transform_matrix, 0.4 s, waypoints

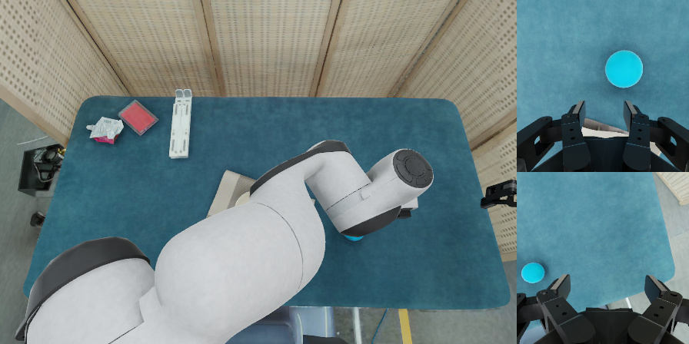R 415 -522 280, 0 0 -100, -32 -95 0, 85. L 433 -235 128, 3 1 -100, -100 -8 -3, 45. Camera 235 -10 864, 37 3 -93, 7 -100 -1
right matrix: 0.946 -0.323 -0.005 0.415 -0.323 -0.946 0.001 -0.522 -0.005 0.000 -1.000 0.280; gripper: 0.085
left matrix: 0.079 -0.996 0.031 0.433 -0.997 -0.079 0.015 -0.235 -0.012 -0.032 -0.999 0.128; gripper: 0.045

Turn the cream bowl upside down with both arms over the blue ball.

right matrix: 0.947 -0.323 -0.005 0.415 -0.323 -0.947 0.001 -0.522 -0.005 0.000 -1.000 0.280
left matrix: 0.061 -0.998 -0.021 0.468 -0.996 -0.060 -0.063 -0.062 0.061 0.025 -0.998 0.123
